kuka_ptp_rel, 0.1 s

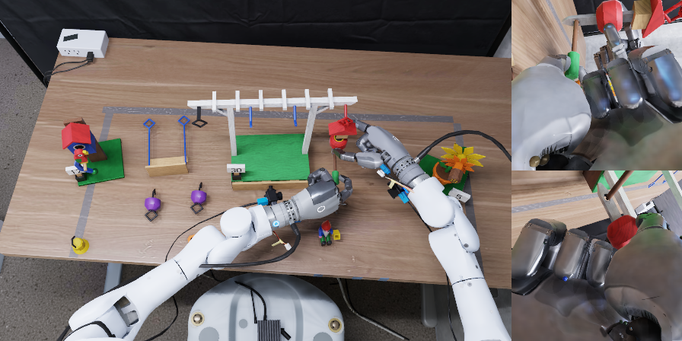R joints -57 -38 -8 -94 -5 12 17, 578 -151 167, 16 83 -54, -98 19 0, 40, tips -49 -141 236, -47 -191 237, -20 -146 137, 1 -146 132, 19 -154 122. L joints 41 27 55 -96 134 3 18, 503 -148 119, 87 -29 -39, -5 -85 52, 12, tips -30 159 228, -31 180 231, -8 146 136, 12 148 130, 31 153 121. Camera 26 25 1133, 43 2 -90, 5 -100 0

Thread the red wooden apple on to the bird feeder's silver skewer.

R: GRIP(0.0)
L: PTP_REL {A1 -0.21, A2 -0.11, A3 -0.05, A4 0.27, A5 -0.14, A6 -0.03, A7 0.18}
L: GRIP(0.0)
